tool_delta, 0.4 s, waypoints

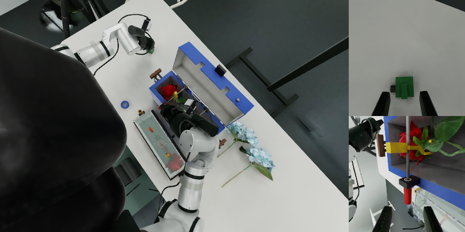R -38 670 169, -50 64 58, 42 77 -49, 43. L -152 807 603, 23 82 53, 91 0 -40, 40. Camera 894, 0 98 22, 100 0 0

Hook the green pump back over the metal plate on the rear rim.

R427524377509521458501 L495497505501499497501
